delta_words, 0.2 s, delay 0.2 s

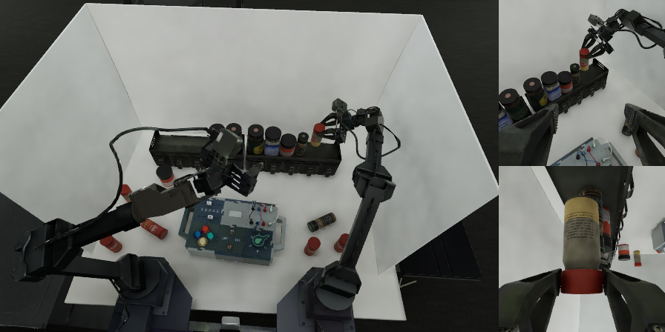R 280 857 715, -77 60 20, -24 2 -97, 42. L -3 585 396, 58 43 69, 76 1 -65, 66. Camera 1096, 0 84 54, 100 0 0

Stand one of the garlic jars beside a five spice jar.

R right 3 down 8 near 3 tipnear 1 tipleft 2 close 42 L tipaway 0 open 1
